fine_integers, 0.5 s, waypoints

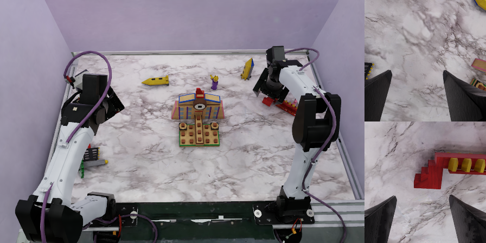R 450 -310 64, 34 -23 -91, -56 -83 0, 71. L 302 296 206, 66 21 -72, 49 -84 21, 69. Camera -166 52 944, 50 -1 -87, -1 -100 0
44952,-31032,6425,28287,-8656,6079,7138,30191,29567,20553,27728,8782,11800,6869

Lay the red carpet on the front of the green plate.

45444,-32525,7182,27402,-9279,7034,7276,30249,29678,20524,27733,8848,11801,6936
